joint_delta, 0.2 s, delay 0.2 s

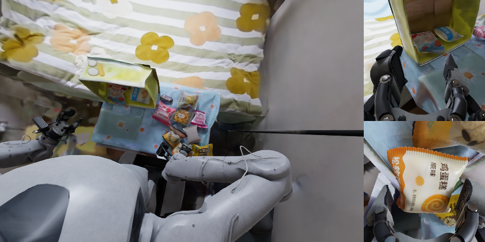R joints -10 -39 -50 -132 -51 36 61, 151 -218 40, 17 -7 -98, 93 -33 18, 97. L joints 84 -17 -10 -84 35 4 80, 239 350 147, 84 -54 1, -54 -84 1, 55. Camera 215 -202 868, 14 3 -99, 19 -98 0

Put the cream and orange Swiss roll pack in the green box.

R486492504524504496485500 L500500500500500500500501
